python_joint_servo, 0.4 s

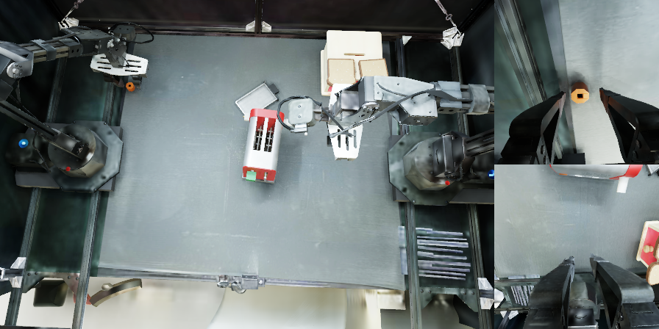R joints -1 -14 11 1 87 0, -2 -170 259, 0 9 -100, 100 -1 0, 17. L joints 67 -2 49 2 42 -22, 226 374 21, 1 0 -100, -7 -100 0, 41. Camera -277 1 1035, 26 2 -97, 4 -100 -1
right.servo_j([-0.024, -0.251, 0.199, 0.013, 1.516, 0.008])
right.gripper.move(0.017)
left.servo_j([1.163, -0.040, 0.861, 0.036, 0.728, -0.378])
left.gripper.move(0.041)

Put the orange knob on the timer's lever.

right.gripper.move(0.016)
left.servo_j([1.172, -0.018, 0.870, 0.041, 0.701, -0.369])
left.gripper.move(0.042)
